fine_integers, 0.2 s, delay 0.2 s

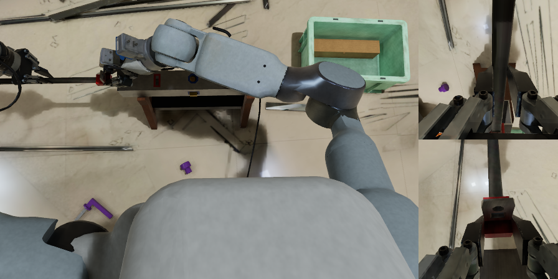R 418 309 318, -1 72 -70, 100 1 -1, 28. L 419 464 319, 0 -26 -97, 100 1 0, 14. Camera 101 26 1196, 16 0 -99, -2 -100 0
41835,30935,31820,-17464,-17499,-7228,2770,41901,46412,31932,20741,20888,-2707,1424

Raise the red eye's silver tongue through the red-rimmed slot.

41891,31844,31691,-17503,-17513,-7201,0,41903,46439,31925,20743,20891,-2688,0
